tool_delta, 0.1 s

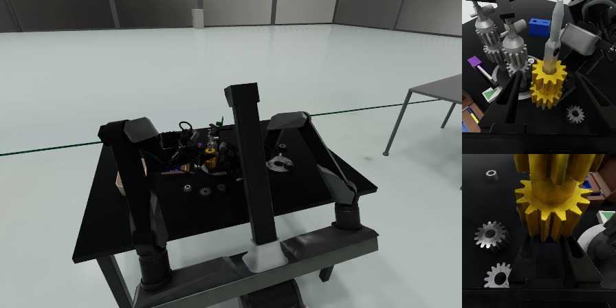R -84 603 846, -95 30 -2, -3 -2 100, 22. L -98 511 835, 66 25 71, 73 1 -68, 61. Camera 680, 0 53 85, 100 0 0

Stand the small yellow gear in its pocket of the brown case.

R500500500500500500478 L498500507500500499470
